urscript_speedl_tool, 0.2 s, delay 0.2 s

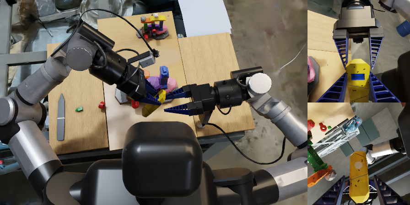R 50 847 291, -97 18 -17, 6 -51 -86, 55. L 24 825 304, 79 56 -26, 6 -49 -87, 40. Camera 1063, 1 94 33, 100 -1 0

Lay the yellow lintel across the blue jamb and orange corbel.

speedl(in_tool([0.000, 0.000, 0.000, 0.00, 0.00, 0.00]), a=5) # right
rq_move(116) # right
speedl(in_tool([0.001, 0.002, -0.001, 0.00, 0.00, 0.00]), a=5) # left
rq_move(181) # left
